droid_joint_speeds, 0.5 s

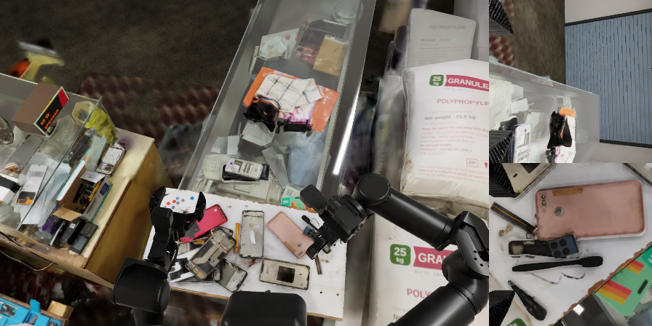R joints -99 -58 94 -112 -173 74 -81, 324 -207 49, 0 1 -100, 61 -79 -1, 105. L joints -1 11 11 -159 25 78 3, 478 219 139, 96 -16 -25, -17 -98 -2, 105. Camera 11 25 1134, 48 1 -87, -1 -100 -2

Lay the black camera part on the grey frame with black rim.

[0.05, -0.01, -0.02, 0.07, 0.04, 0.06, 0.08, 0.41, 0.00, 0.00, 0.00, 0.00, 0.00, 0.00, 0.00, 0.00]
